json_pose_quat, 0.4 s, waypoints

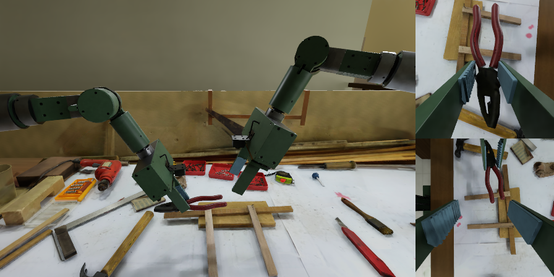R 513 -67 203, 2 42 -91, 100 -2 1, 69. L 537 60 124, 6 -49 -87, -99 -13 0, 32. Base. Camera 125 0 429, 95 0 -32, 0 -100 0
{"right": {"position": [0.513, -0.067, 0.203], "rotation": [0.147, -0.697, -0.683, -0.160], "gripper": 0.069}, "left": {"position": [0.537, 0.060, 0.124], "rotation": [0.167, 0.729, -0.636, 0.190], "gripper": 0.032}, "base": [0.000, 0.000, 0.000]}

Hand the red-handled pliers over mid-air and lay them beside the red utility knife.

{"right": {"position": [0.513, -0.047, 0.173]}, "left": {"position": [0.509, 0.032, 0.126], "rotation": [0.184, 0.684, -0.683, 0.179], "gripper": 0.000}, "base": [0.000, 0.000, 0.001]}
